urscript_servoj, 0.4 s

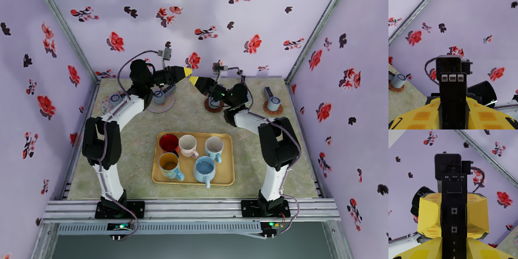R joints 23 109 68 67 -45 69, 416 0 349, 31 90 31, 69 2 -72, 19. L joints -17 110 86 39 62 -60, 437 14 369, 17 -98 12, -69 -3 73, 19. Camera -168 2 960, 51 -1 -86, -1 -100 1
servoj([0.4011, 1.8946, 1.1910, 1.1656, -0.7871, 1.2041]) # right
rq_move(203) # right
servoj([-0.3004, 1.9144, 1.4985, 0.6806, 1.0865, -1.0512]) # left
rq_move(202) # left

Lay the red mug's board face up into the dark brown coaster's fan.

servoj([0.4011, 1.8947, 1.1910, 1.1656, -0.7871, 1.1983]) # right
rq_move(255) # right
servoj([-0.2852, 1.9032, 1.4799, 0.7020, 1.1012, -1.0551]) # left
rq_move(153) # left
